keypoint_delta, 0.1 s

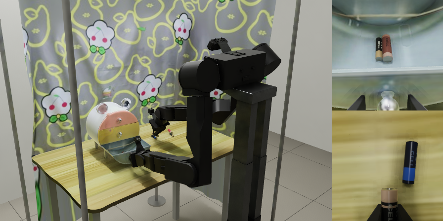R -59 822 1882, -26 90 35, 80 0 59, 13. L -157 825 1592, -48 37 80, 86 0 51, 36. Camera 878, 0 34 94, 100 0 0

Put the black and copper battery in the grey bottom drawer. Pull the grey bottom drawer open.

R500500500511501508490500492 L507472499506499503497493501
